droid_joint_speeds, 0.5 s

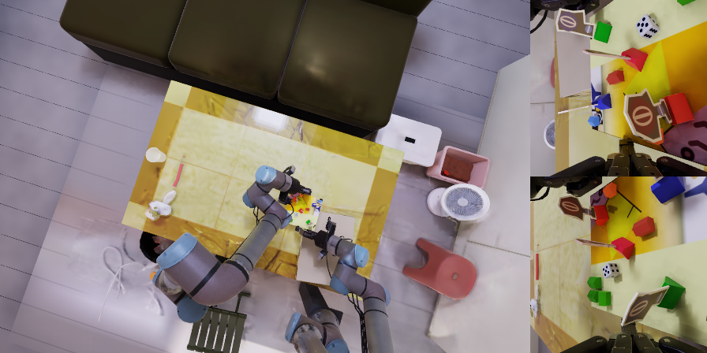R joints 81 -80 135 -136 -43 -190, 418 -39 79, 1 74 -67, -3 -67 -74, 0. L joints 64 -53 101 -163 -132 -33, 600 -37 78, -2 -74 -67, 2 67 -74, 0. Camera 552 166 1167, 5 2 -100, 30 -95 0

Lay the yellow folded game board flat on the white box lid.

[-0.45, -0.22, 0.06, 0.66, -0.23, -0.73, 1.00, -0.30, -0.03, 0.16, -0.42, 0.23, -0.46, 0.99]
